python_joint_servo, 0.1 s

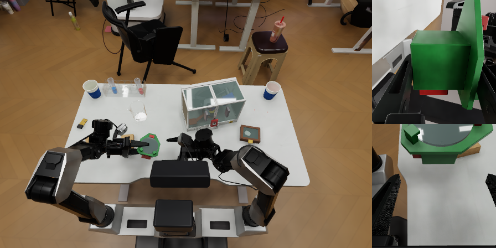R joints 47 107 -41 -45 34 -8, 225 46 143, 12 96 -26, 99 -14 -6, 90. L joints -7 94 -37 -4 -71 -40, 234 136 149, 11 -96 -27, 5 -27 96, 58. Camera -93 -26 896, 51 -1 -86, 0 -100 1
right.servo_j([0.818, 1.864, -0.710, -0.782, 0.597, -0.142])
right.gripper.move(0.090)
left.servo_j([-0.122, 1.638, -0.652, -0.064, -1.237, -0.694])
left.gripper.move(0.058)

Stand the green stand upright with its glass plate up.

right.servo_j([0.823, 1.857, -0.704, -0.802, 0.589, -0.141])
right.gripper.move(0.089)
left.servo_j([-0.121, 1.630, -0.645, -0.085, -1.238, -0.704])
left.gripper.move(0.044)
